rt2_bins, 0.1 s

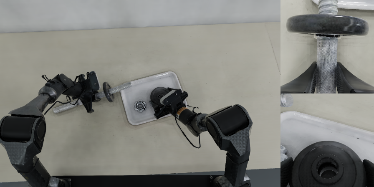R 359 -95 31, 69 51 -51, 59 -80 -1, 94. L 364 181 40, 14 -42 -90, -96 -28 -1, 24. Camera 9 -9 982, 36 0 -93, -2 -100 -1

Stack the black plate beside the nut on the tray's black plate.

0 129 128 128 130 127 127 120 128 128 128 129 128 127 255
